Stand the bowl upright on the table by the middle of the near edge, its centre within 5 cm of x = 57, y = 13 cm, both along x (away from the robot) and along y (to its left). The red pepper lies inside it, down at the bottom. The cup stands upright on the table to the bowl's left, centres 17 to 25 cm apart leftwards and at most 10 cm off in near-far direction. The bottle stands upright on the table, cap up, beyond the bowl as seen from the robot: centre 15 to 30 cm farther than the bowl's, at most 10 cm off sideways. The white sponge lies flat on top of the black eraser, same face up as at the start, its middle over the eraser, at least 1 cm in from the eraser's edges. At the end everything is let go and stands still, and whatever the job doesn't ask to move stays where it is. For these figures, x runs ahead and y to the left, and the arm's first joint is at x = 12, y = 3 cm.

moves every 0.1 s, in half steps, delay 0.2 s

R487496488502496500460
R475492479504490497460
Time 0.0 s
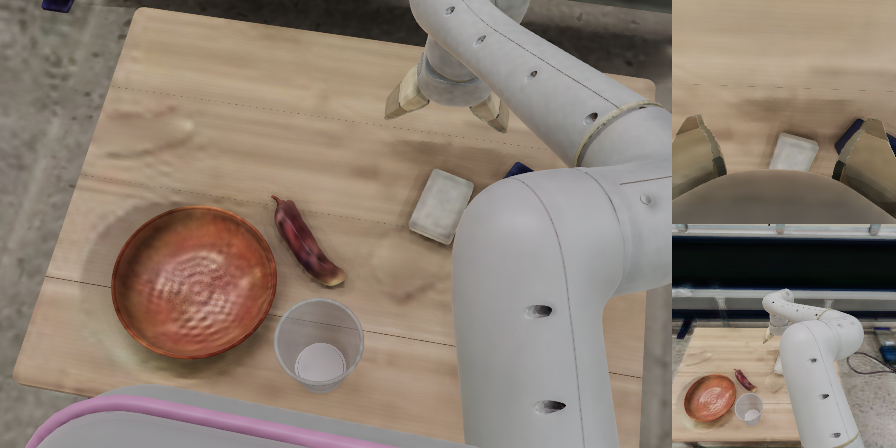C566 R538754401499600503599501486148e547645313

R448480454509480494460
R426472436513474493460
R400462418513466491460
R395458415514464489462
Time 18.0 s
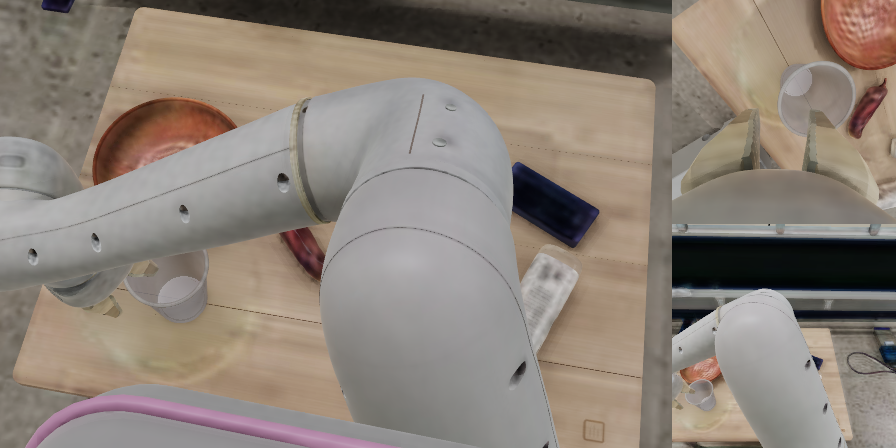C566 R443728334509599511564486575048e515614299

R617496572495520507515
R617526572495522507500
R609562562493518506500
R599582557493518506500
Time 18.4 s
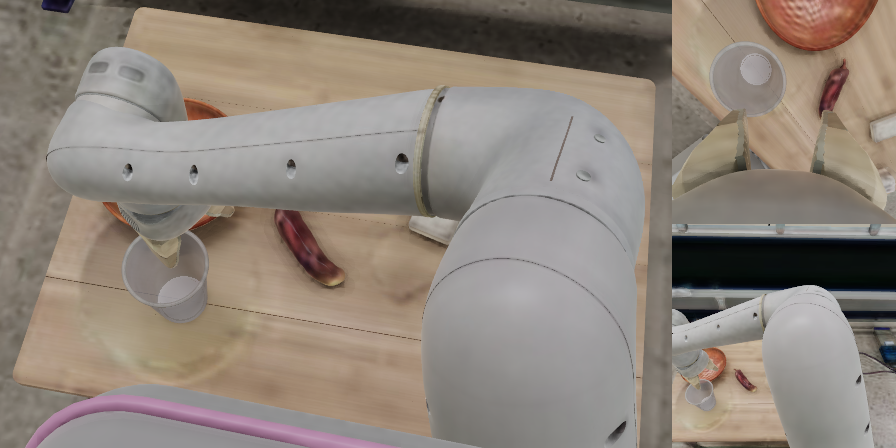C566 R463722347505600507573491568074e530612295

R585592548493516506500
R578590543493514504500
R557580531495510503500
R541572522496508503500
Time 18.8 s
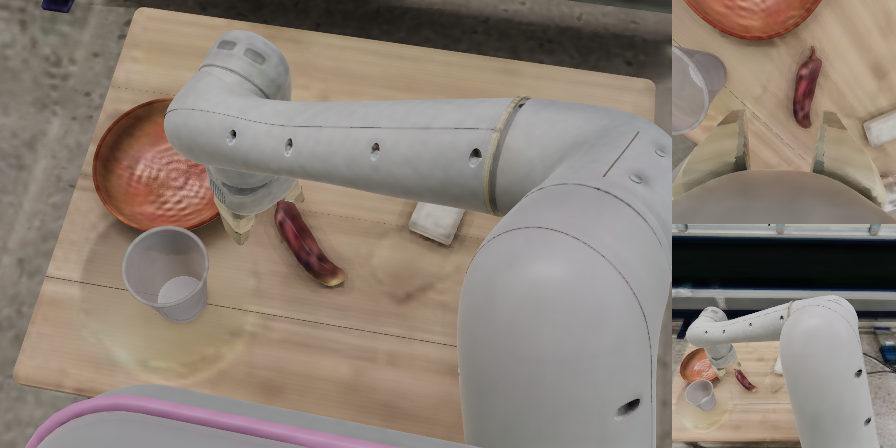C566 R480737358502600502580497560074e538620299

R522554508
R513540502
R504520499
R504506499
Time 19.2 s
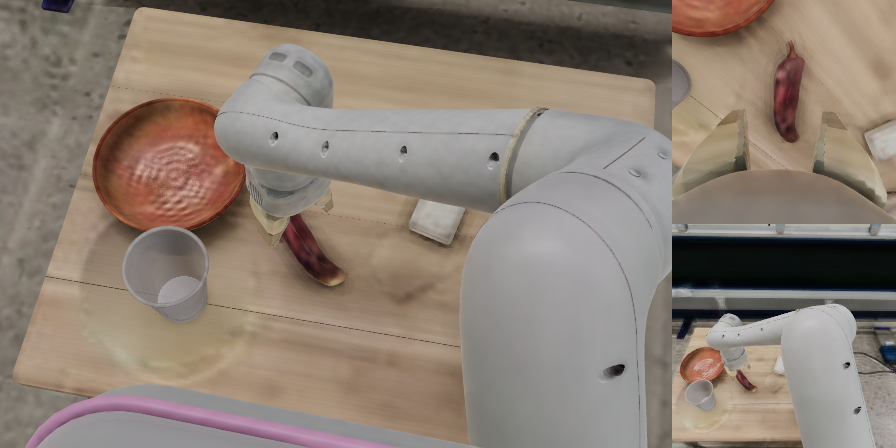C566 R487750362500600501582500557074e540627303

hold
hold
R502520502
R500542502
R502562498
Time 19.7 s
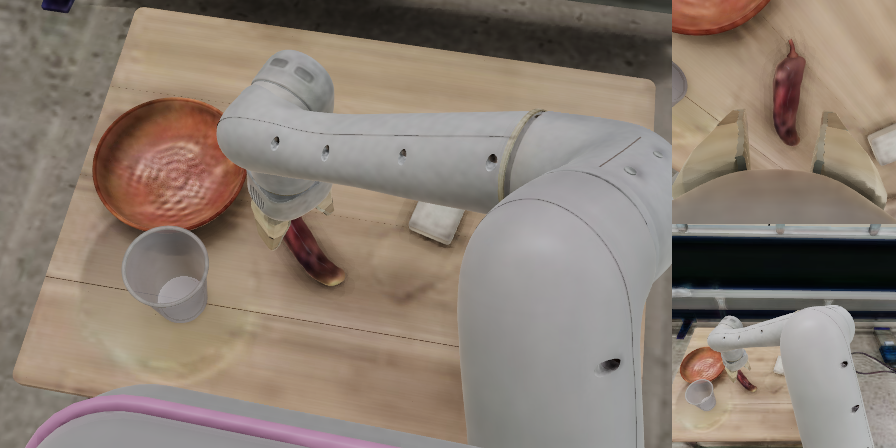C566 R487752362500600501582500557074e540628305

R499568496
R499556496
R499540496
R500520498500500498460
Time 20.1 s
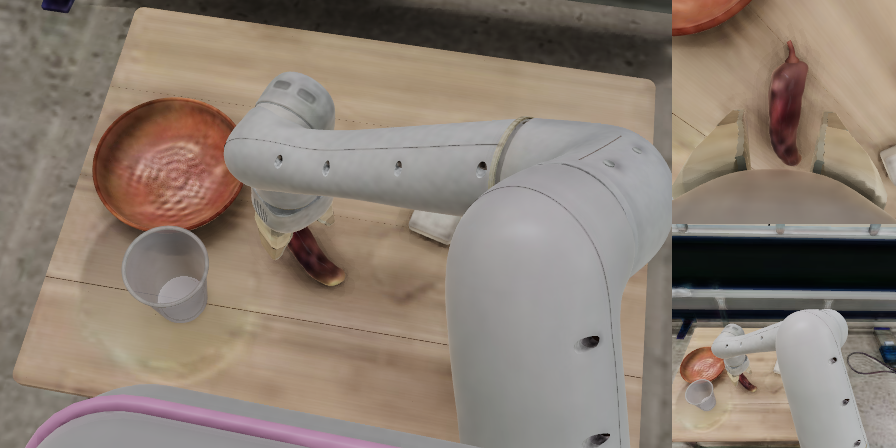C566 R487763362500600501582500557074e539633308

R500508498500500498460
R498500498500500500460
R500500500498500500460
R500500500498500500464
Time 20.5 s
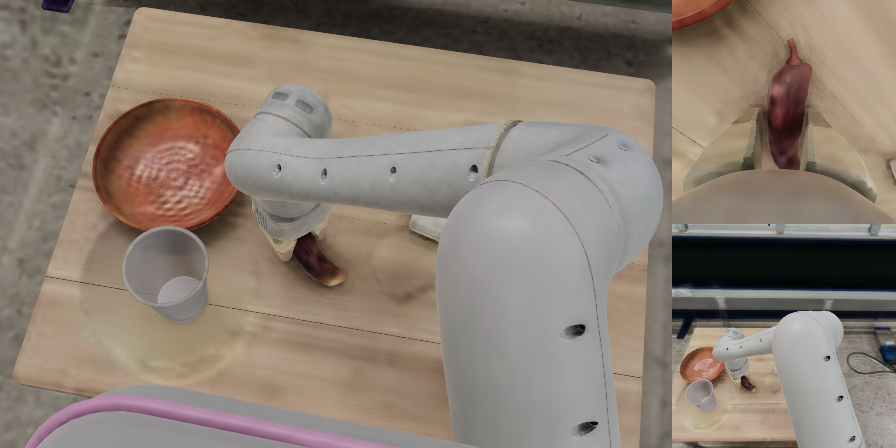C566 R487766362501600501583499556039e538635310

R502500500500500500464
R502500500500500500465
R502484500
R502466500
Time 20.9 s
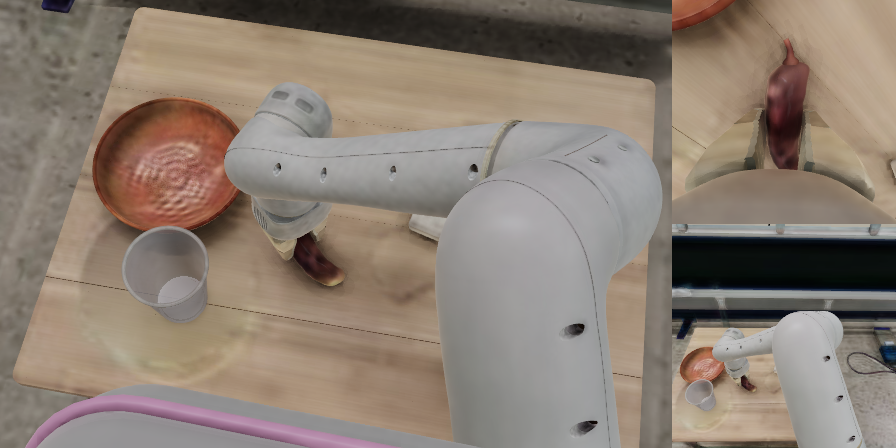C566 R487766362500600500582500557036e538635310

R500444502
R498432500
R496442503
R496456503
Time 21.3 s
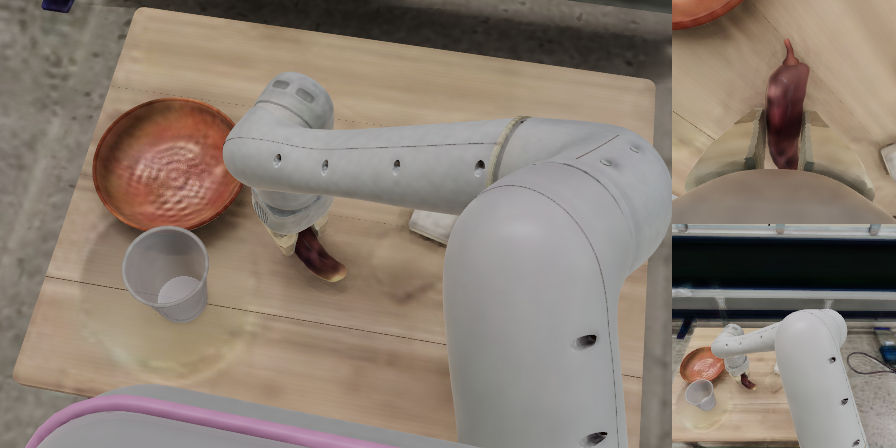C566 R488760361501600499582500557035e539632308

R498478500
R498490500
R498496500
R498496498
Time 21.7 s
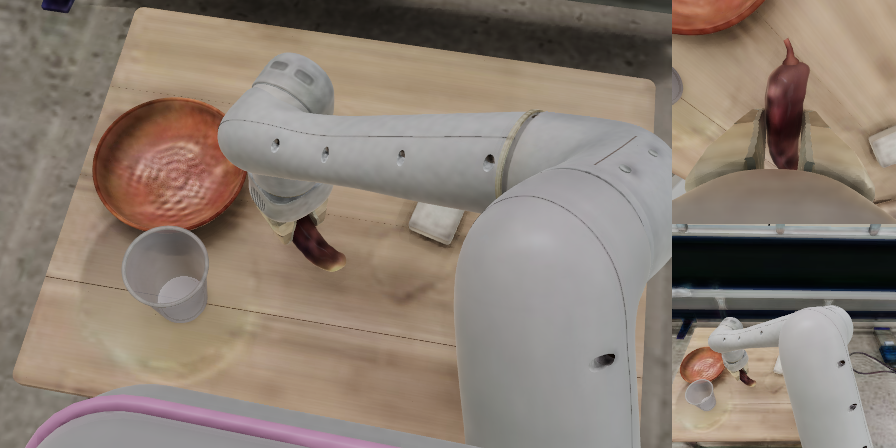C566 R488753362501600500583499556035e540629305

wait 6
R493486504
R486472509
R451464530
R421466545
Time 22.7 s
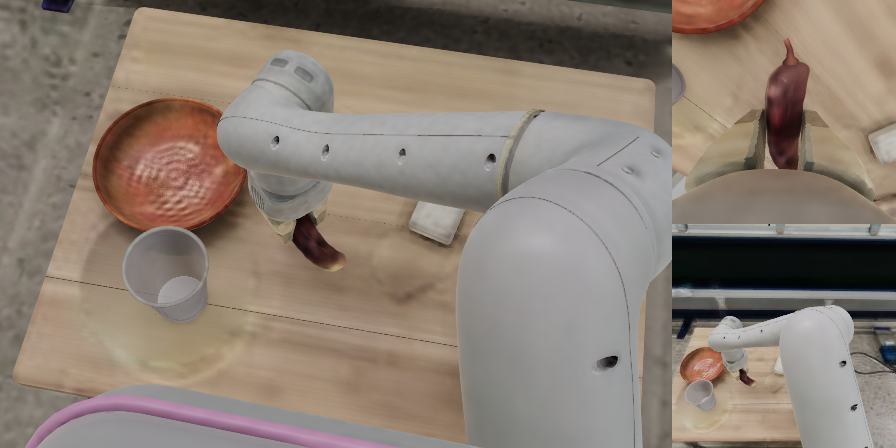C566 R487751362501600499583500556035e539628305

R393482557
R384496562
R378508564
R378514564
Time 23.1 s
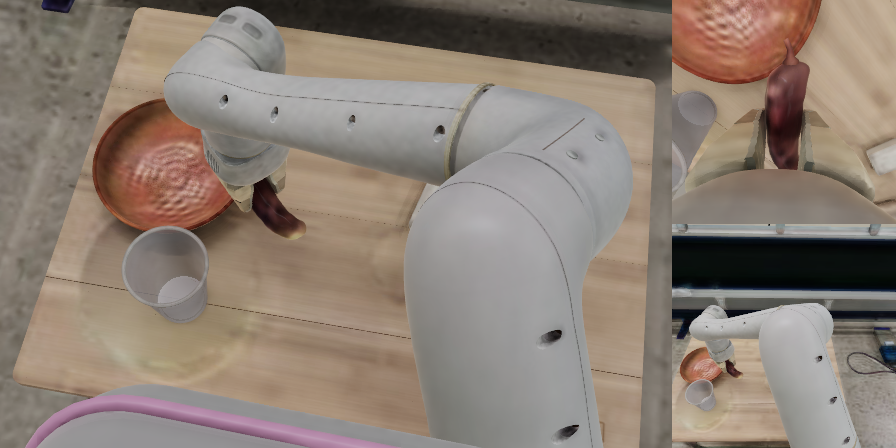C566 R472745371500600500583500556035e529631310

R387528558
R394540552
R426556536
R449566523
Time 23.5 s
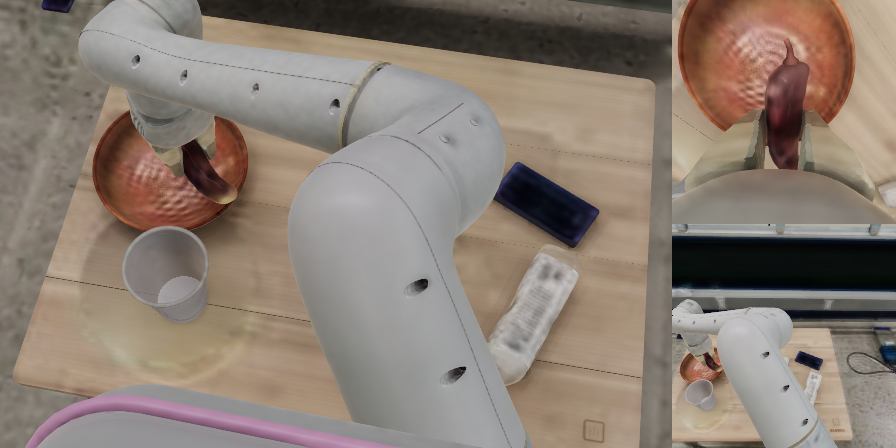C566 R450747384500600500583500556035e510641319

R480562510
R493550504
R500536502
R500528502
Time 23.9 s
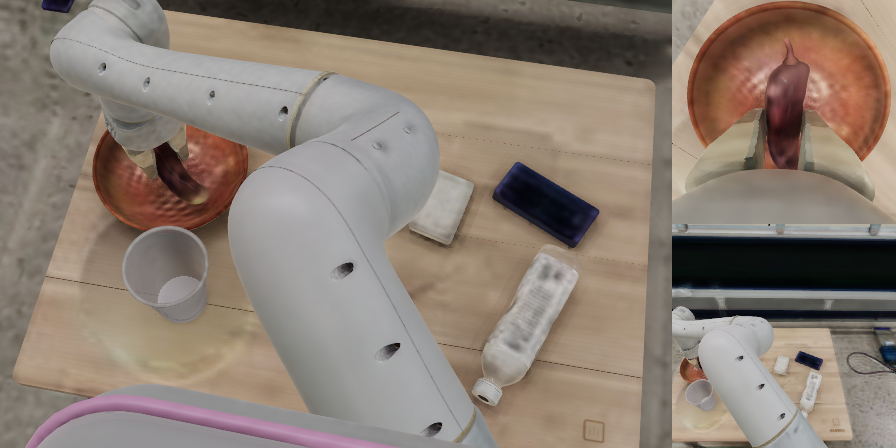C566 R442758388500600500582500557035e500651323

R501516504
R501508504
R499502504
hold
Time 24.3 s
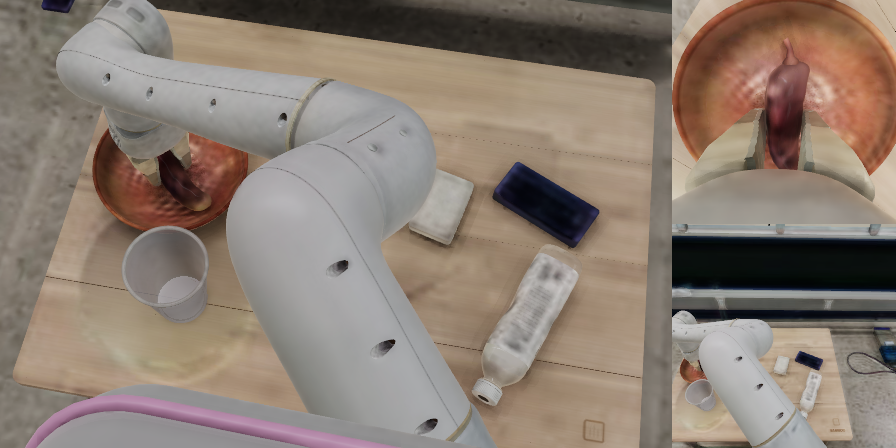C566 R442762388500600499582500557035e499653324

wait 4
R500500500500500500530
R500500500500500500530
R500500500500500500525
R500500500500500500507
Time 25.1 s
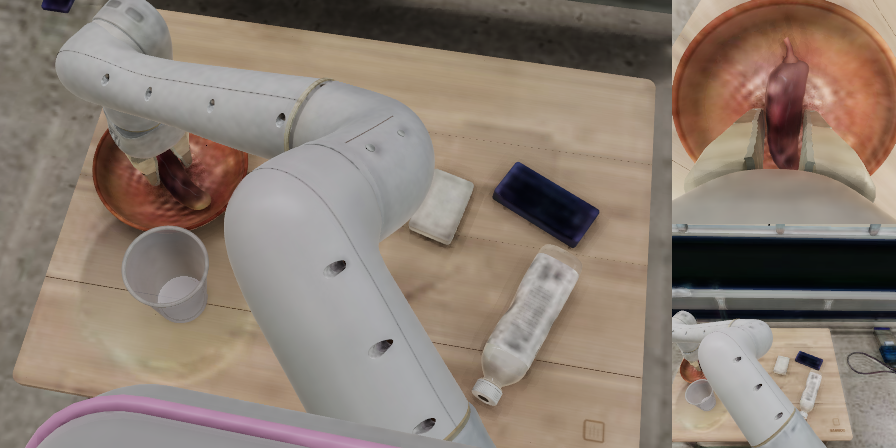C566 R442762388500600500582500557048e499653324

hold
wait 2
R500480500
R500462500
R508434500501504504500
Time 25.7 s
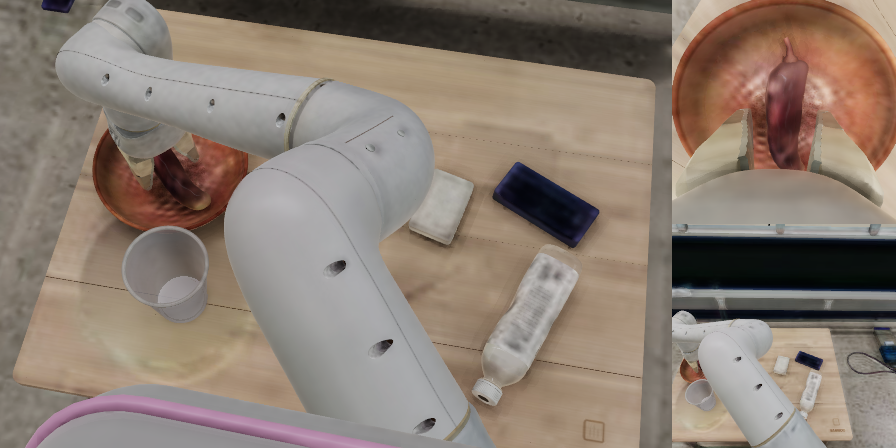C566 R442762388500600500582500557064e499653324

R519420502500506510500
R558430504495522527500
R591450508492534540500
R625472511487542546485
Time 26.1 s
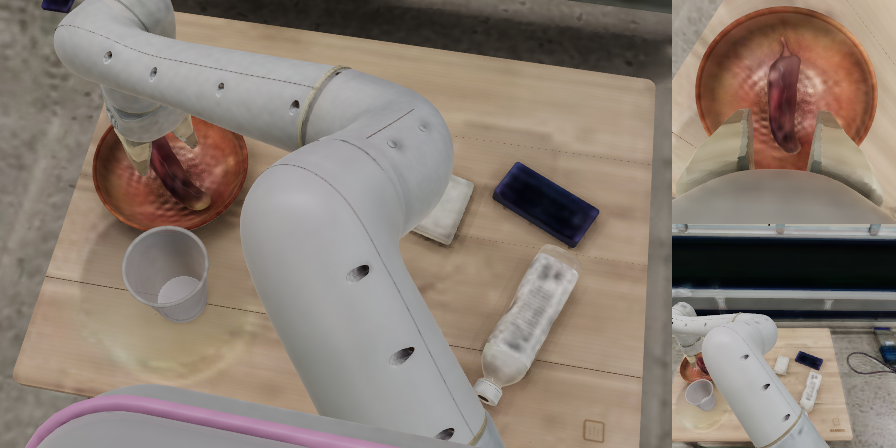C566 R443750388494600499584505553064e506648321

R629482510483544548485
R616494509481540545491
R606504507480534541500
R575514505484526534500
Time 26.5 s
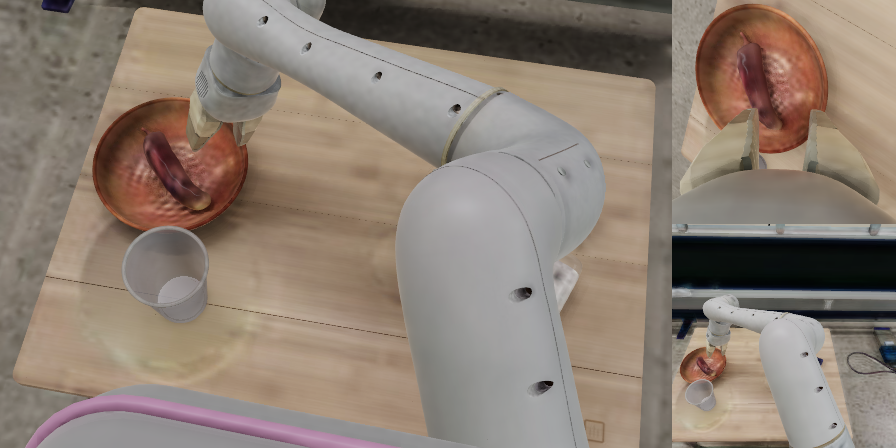C566 R463744390462593496589537528050e534647317

R556522503487522527500
R518526498491512514500
R497528496495504505500
R485516497
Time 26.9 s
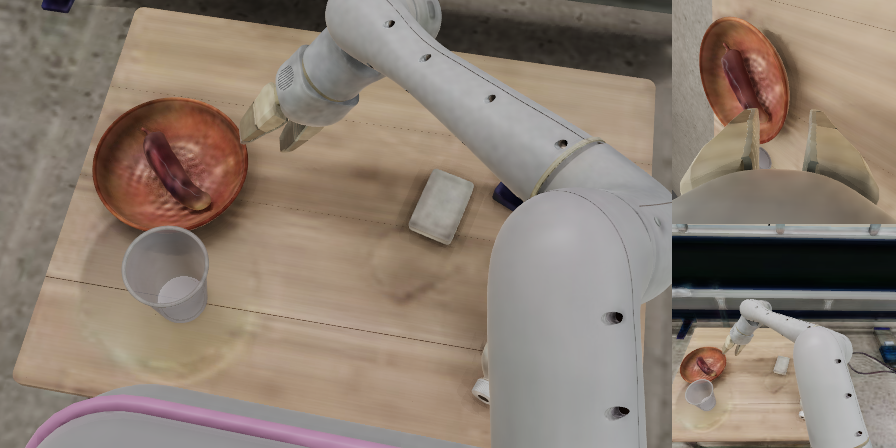C566 R476747391443582495582557508050e551655313

R489504498
R496498499
R496498499
R496498499
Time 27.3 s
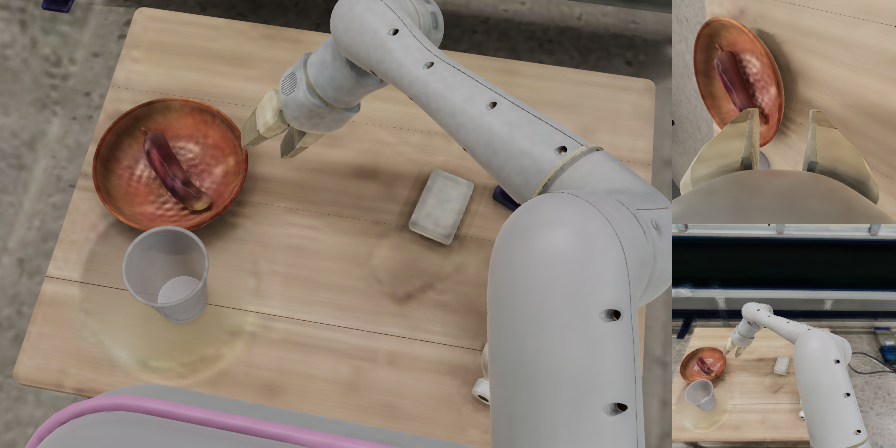C566 R475750391442581495581558507050e551658314

R496498499
R495498497
R495498497
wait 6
R490516500
R479532498
R468548492
R462552492
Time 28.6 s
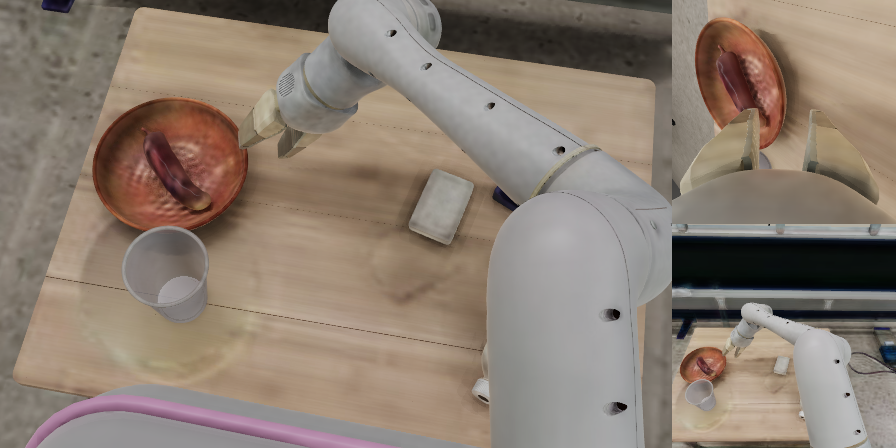C566 R473751391442581495581559507050e551659314

R468542494
R476532495
R489518496500500500460
R495508497500500500460
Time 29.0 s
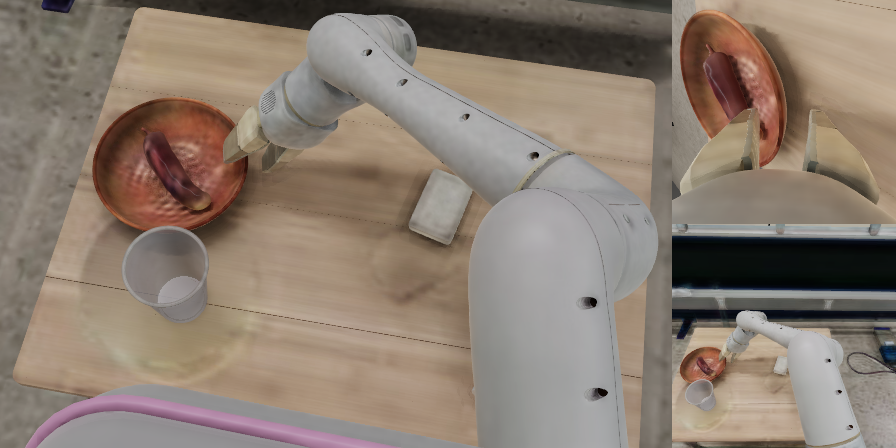C566 R467760390442581495581559507050e548663317

R500502498500500500463
R502502500500500500482
R502502500500500500492
R502502500500500500492
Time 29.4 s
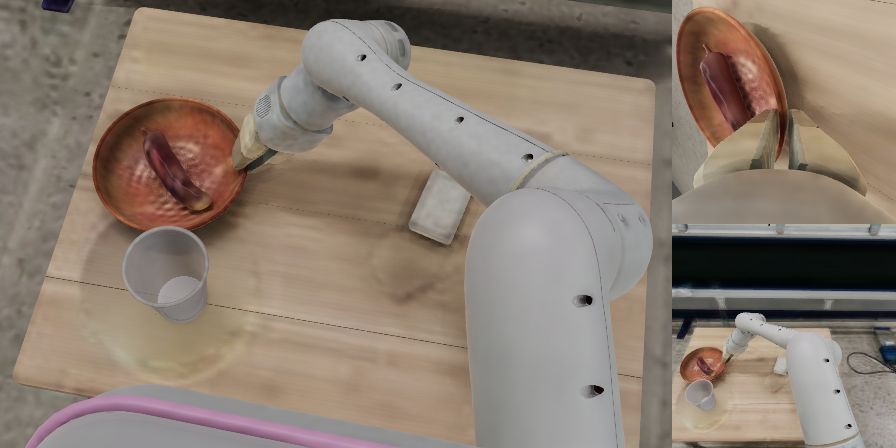C566 R466761389441581495581559507008e547663317

R502502500500500500492
R502488500
R502476500
R500456502
R499440504
R495440507
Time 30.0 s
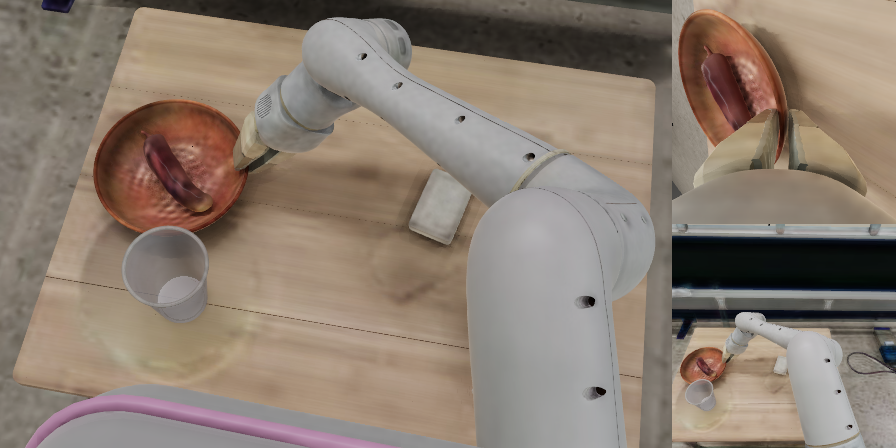C566 R467759389442581494581558507008e547662317

R495452505
R495472503
R496482503
R496486503
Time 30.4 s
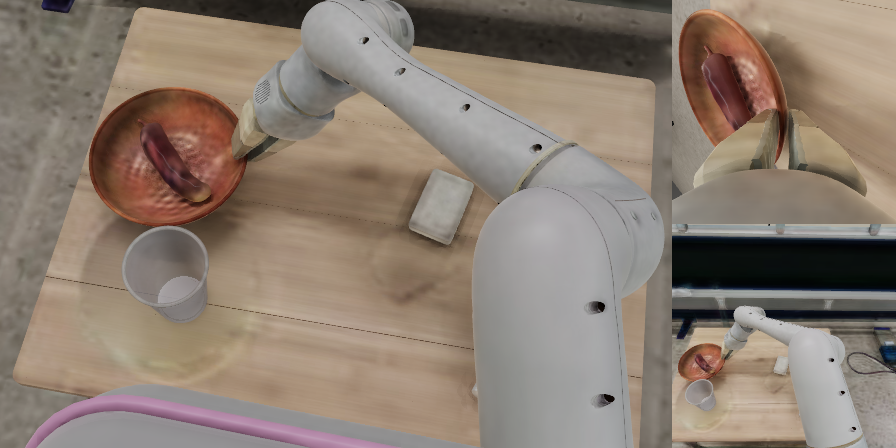C566 R467752389442582494581558507008e548658316

R495486503
R495486503
R495486503
R495486503
R495486503
R496490503
R498496502
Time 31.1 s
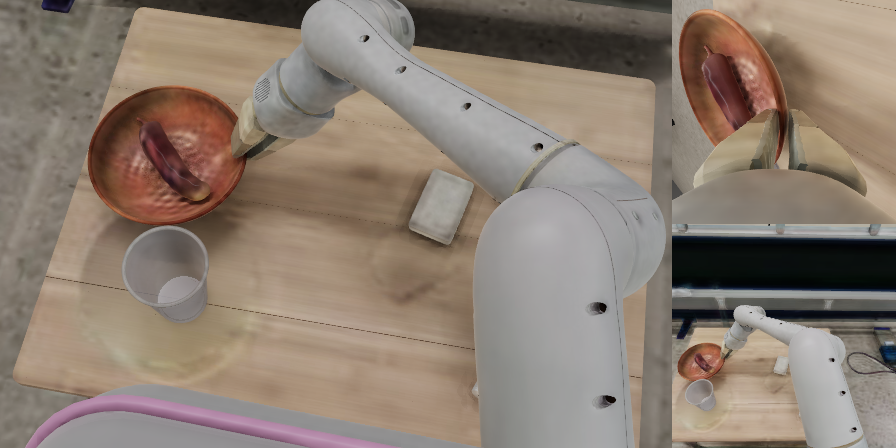C566 R467751389442581494581558507008e548658315

hold
hold
R517496505
R537494509500498500492
R577490519500496500492
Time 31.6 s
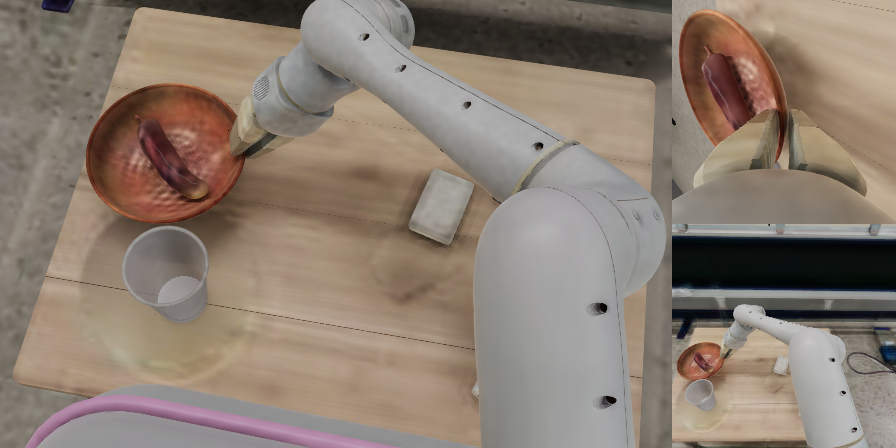C566 R467750389442581494581559507008e548658315

R608490527500494500492
R635492534500496498492
R644492534500496498492
R644492524500494500492
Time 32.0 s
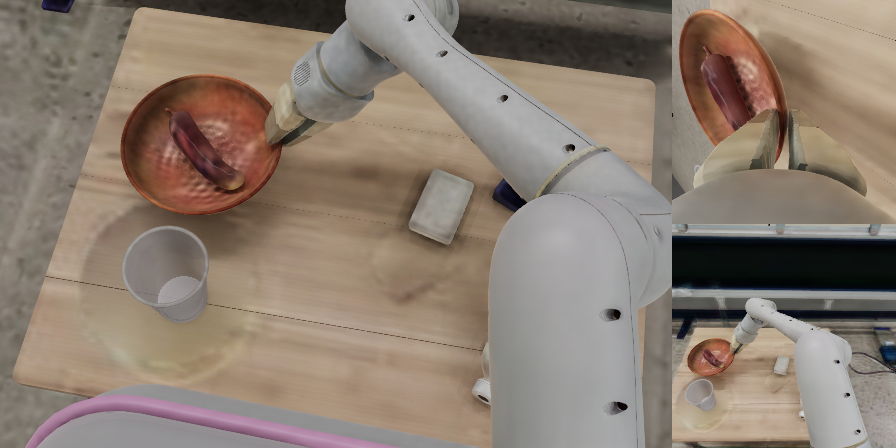C566 R482747393442581492580559511008e552660314

R644492515500494500492
R638496484500494498492
R630500459500492498492
R596502419498490498492
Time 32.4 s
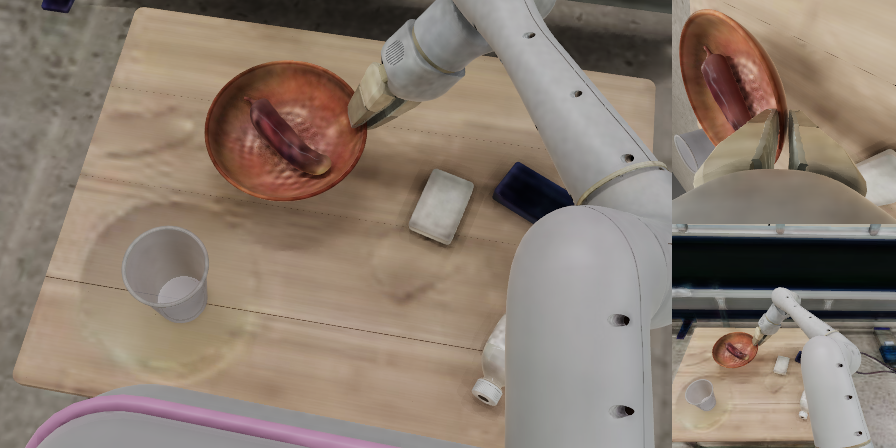C566 R509744396442581489579559516008e559665312

R565504399500492500492e571436430
R527502394500492500492e559432431
R516502407500494498492
R496506403500494500492
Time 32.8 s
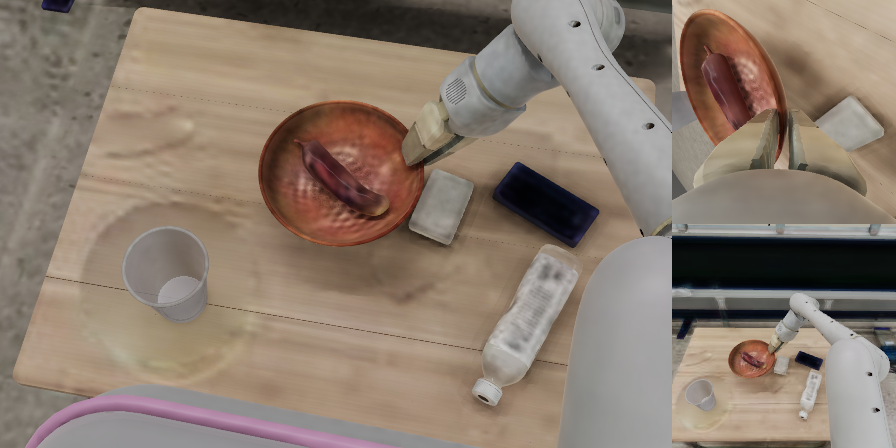C566 R525746378444581484578558522008e572658300

R488508390500494500492
R487514376500494500492
R488520374500494500492
R490530390498494500492
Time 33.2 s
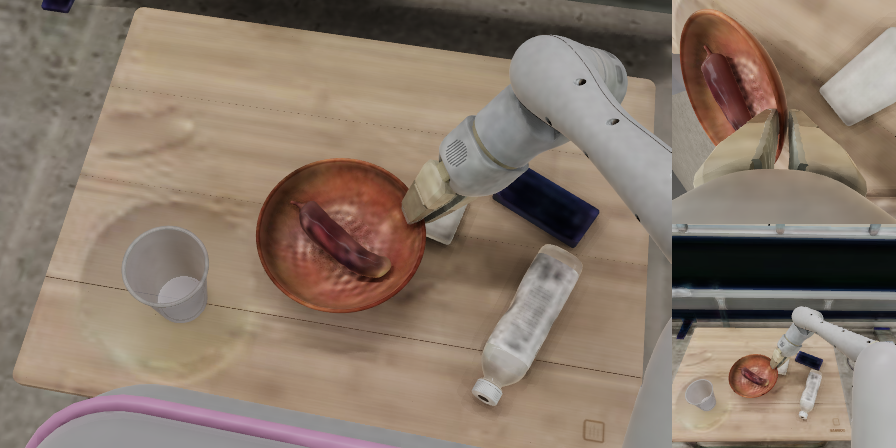C566 R523748360444581482577558525008e580650290

R494536409500494500492
R495540448
R498542472
R498538492
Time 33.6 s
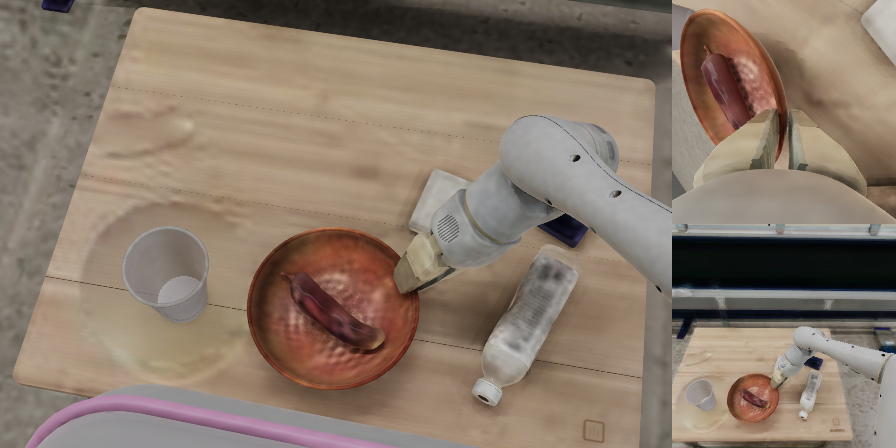C566 R521754341445581480576558528008e586646280

R500532492
R501520496
R502510498
R502506498
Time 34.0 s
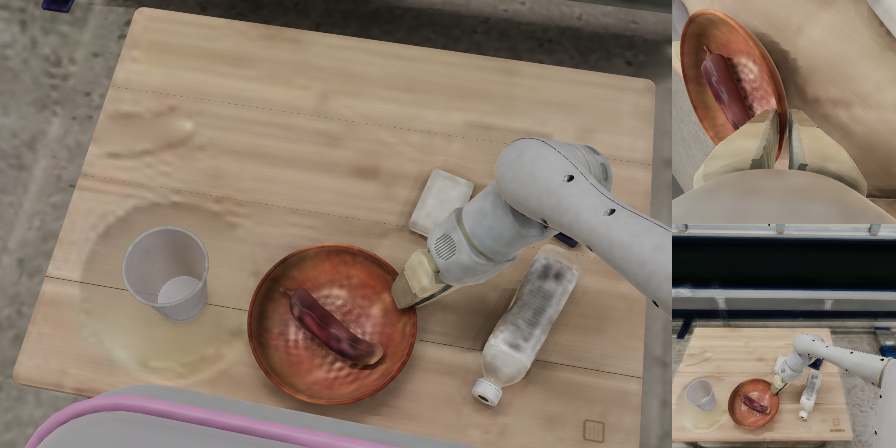C566 R520759339445581480576559528008e588648280

R502506498
R502506498
R502506498
R502506498
R502506498
R502504498
R501504496
hold
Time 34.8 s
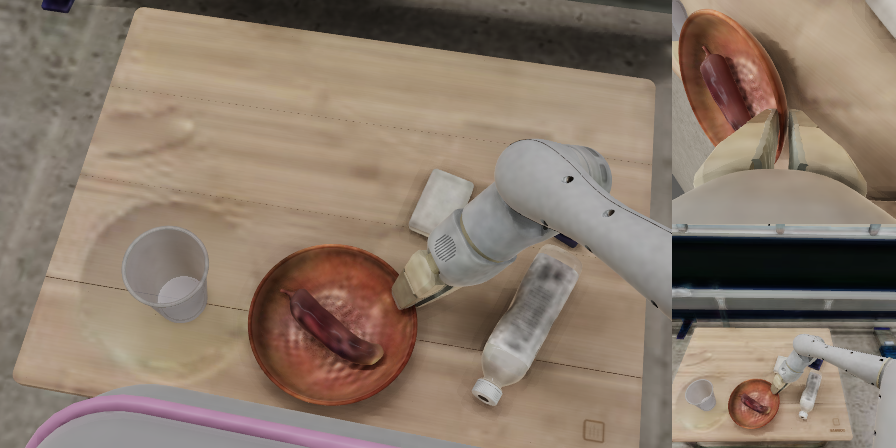C566 R520760339445581480576559528008e588649280

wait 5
R502500500500500500540
R502500500500500500540
R500500500500500500533
R500500500500500500514
hold
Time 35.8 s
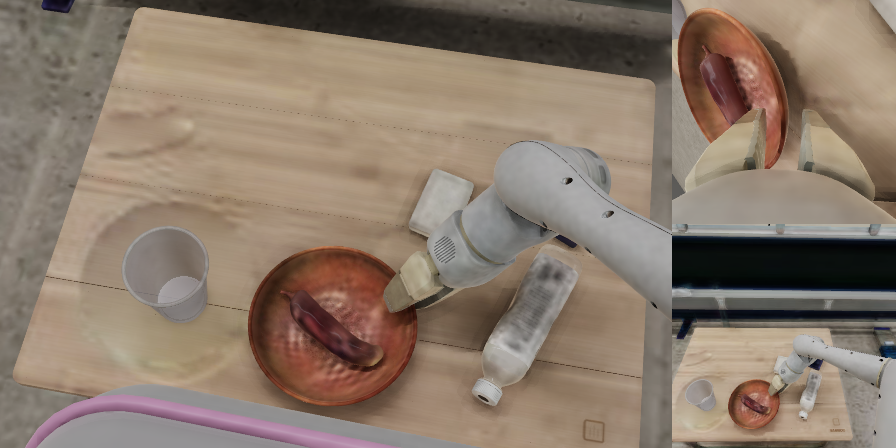C566 R520760338445581480576559528041e588649280

hold
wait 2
R513482505
R524464509
R539446531494508493500
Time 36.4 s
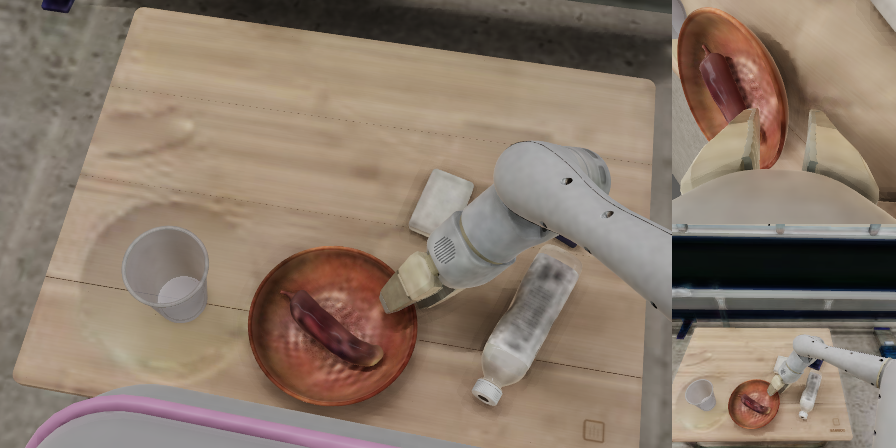C566 R521760338445581480576559528049e587648280

R548440545491516484500
R539450570484528471500
R527464584477536460500
R515480595478540453540
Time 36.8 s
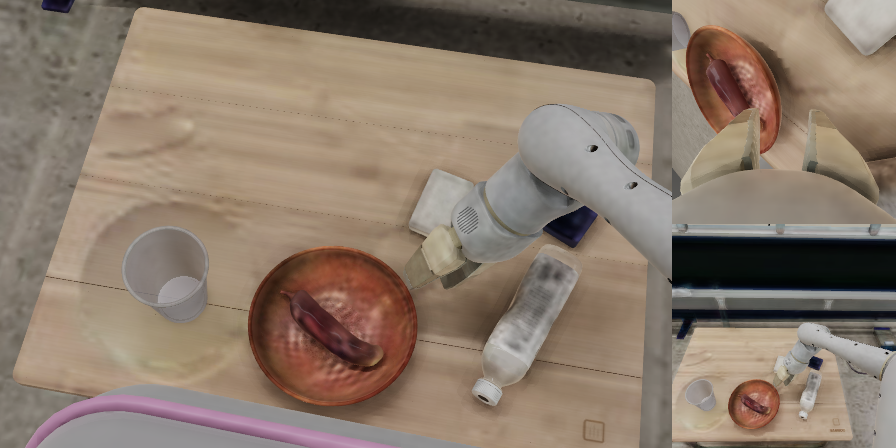C566 R529751344450584479583554517049e584644281

R509488596480542453540
R508494588485542454532
R505502585487540456513
R502514569491532465505
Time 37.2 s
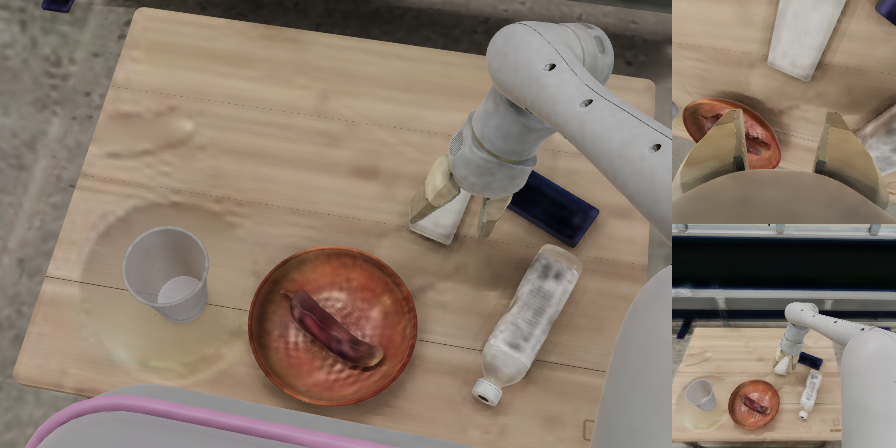C566 R535747361472593477595524481085e570640294

R499524557496526472500
R500532529497514484500
R498534511499502494500
R500524502
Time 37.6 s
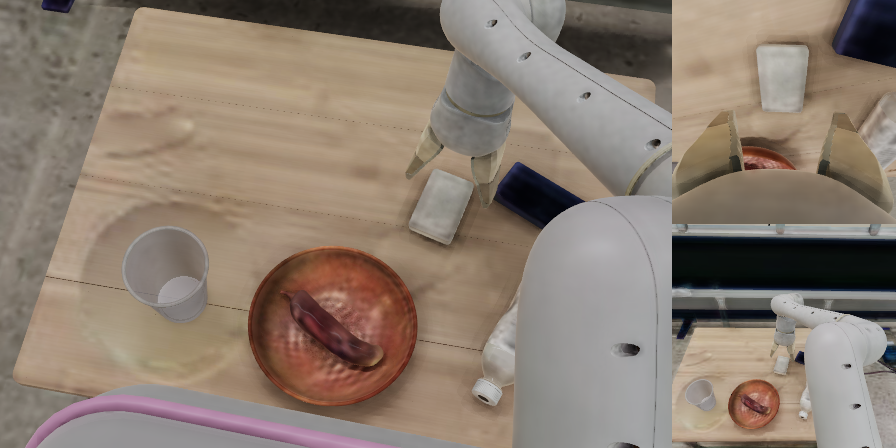C566 R536750374488596477591501459094e557643306

R500508502
Re491494504
hold
hold
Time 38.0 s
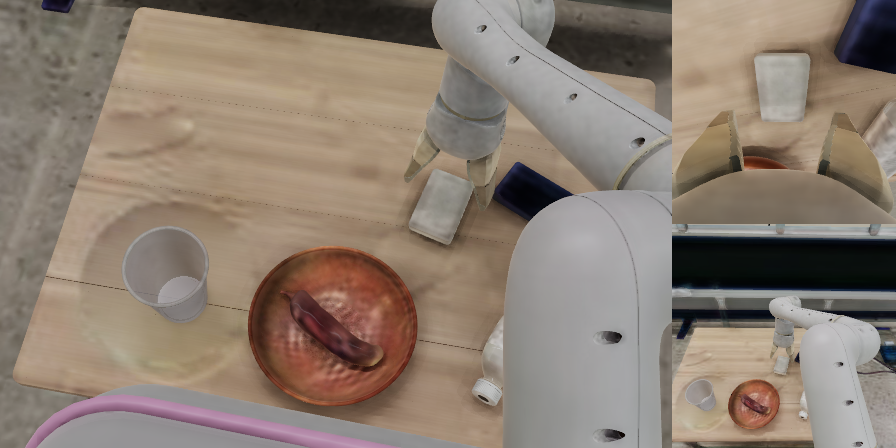C566 R537754374489596476591500459094e556645308

R496498501
R496498501
hold
hold
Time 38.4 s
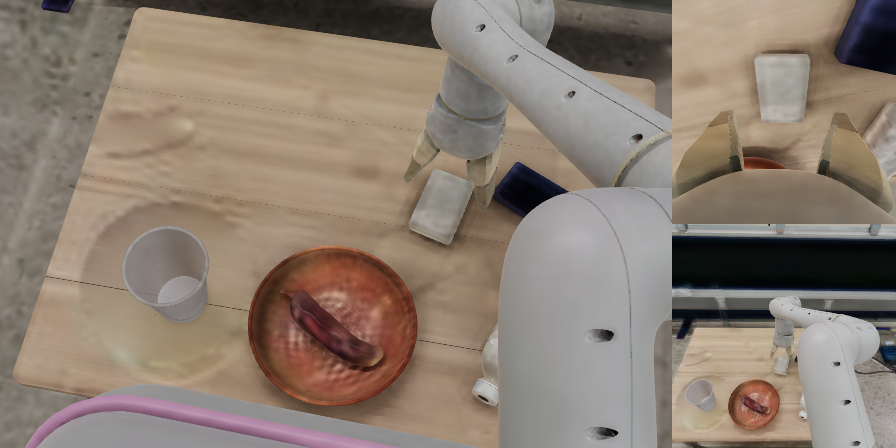C566 R537754375490597476591500459094e555644308

R498516502
R498534502
R500552498
R502556498
R502546498
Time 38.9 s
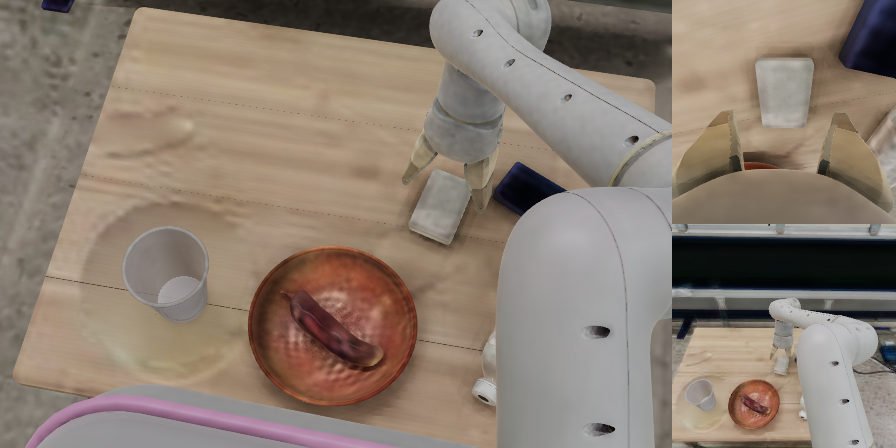C566 R536758375489597477591500459094e555646309

R502536498
R500518500500502500460
R500508500500502500460
R500502500500500500460
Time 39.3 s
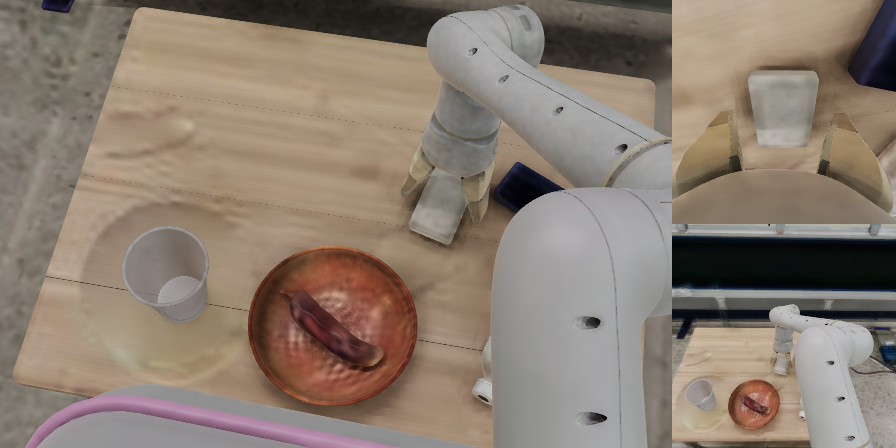C566 R536765375489597476591500458088e555650311

R500502500500500500460
R500502500500500500460
R500502500500500500460
R500502500500500500460
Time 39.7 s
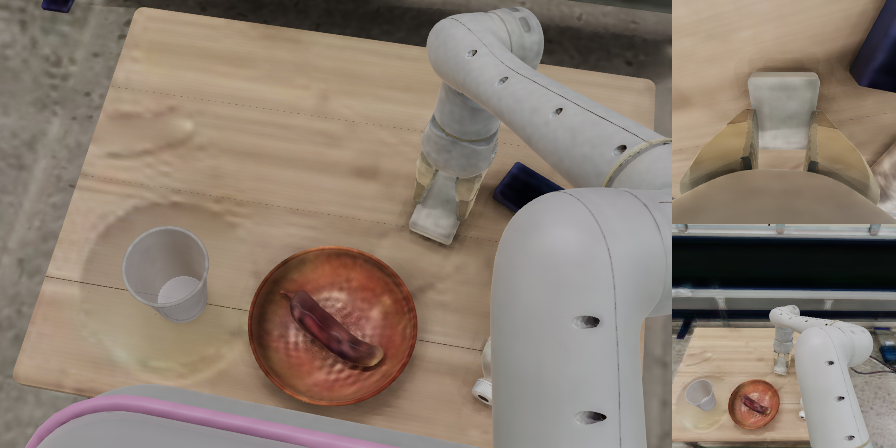C566 R536766375489597476591500458052e555651311

R500486500
R500472500
R500450500
R500440500
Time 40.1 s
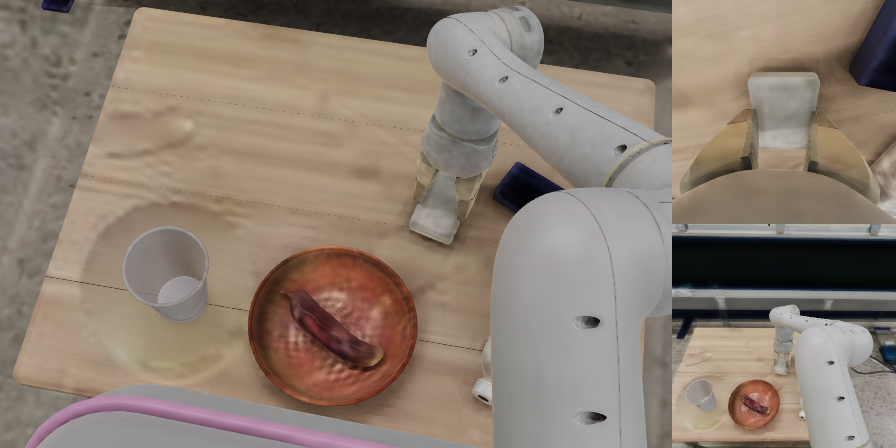C566 R536765375489597476591500458052e555650311

R500448502
R500462502
R502480500
R502490502
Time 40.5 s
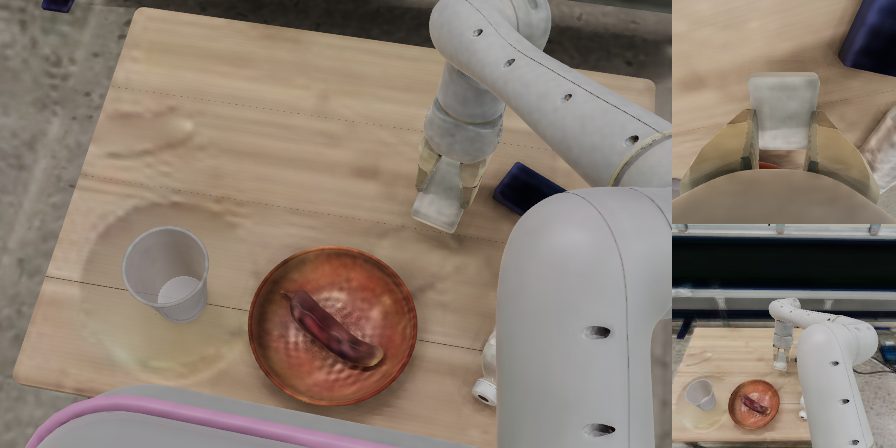C566 R536755375489597476591500458052e555645309

hold
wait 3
R510498498500492500490
R518496498500482500490
R535494501500466498490
